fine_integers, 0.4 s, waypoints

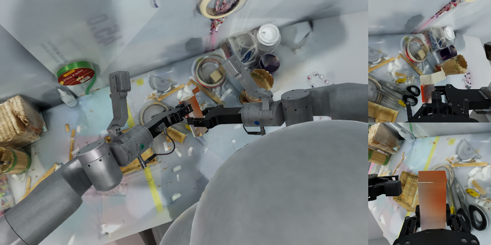R 302 -30 113, 38 75 -55, 41 -66 -62, 38. L 323 7 173, 38 -75 -54, -29 -65 70, 0. Camera 118 71 905, 22 -8 -97, -33 -94 0
30212,-3010,11310,-22141,-2942,-6791,3843,32256,734,17269,22042,-1281,6025,0

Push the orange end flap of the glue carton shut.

30891,-2737,10997,-22955,-2185,-6449,0,32731,-813,17392,22803,-1335,5317,0
